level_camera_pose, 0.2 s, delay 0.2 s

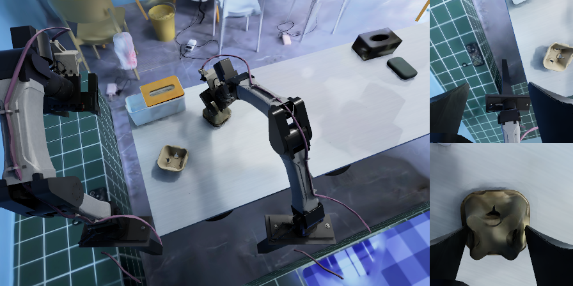R 18 799 617, -40 83 38, 72 3 69, 82. L -370 549 407, -2 90 44, 100 0 5, 87. Camera 858, 1 87 49, 100 -1 0
R504700404460583538572503569082 L408637352498590544600500505087

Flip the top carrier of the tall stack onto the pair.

R504696404460582540572502569083
